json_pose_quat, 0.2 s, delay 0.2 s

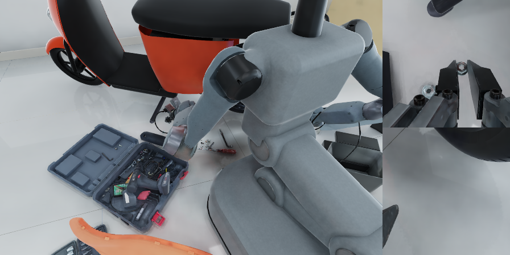R 290 -335 98, 76 22 -60, 28 -96 0, 101. L 571 224 74, 64 20 -74, 29 -96 -1, 11. Camera -390 541 1033, 62 -32 -71, -46 -89 0
{"right": {"position": [0.290, -0.335, 0.098], "rotation": [0.063, -0.887, -0.127, -0.440], "gripper": 0.101}, "left": {"position": [0.571, 0.224, 0.074], "rotation": [0.057, -0.922, -0.137, -0.358], "gripper": 0.011}}

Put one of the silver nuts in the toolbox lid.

{"left": {"position": [0.574, 0.273, 0.112], "rotation": [0.053, -0.920, -0.138, -0.362], "gripper": 0.000}}
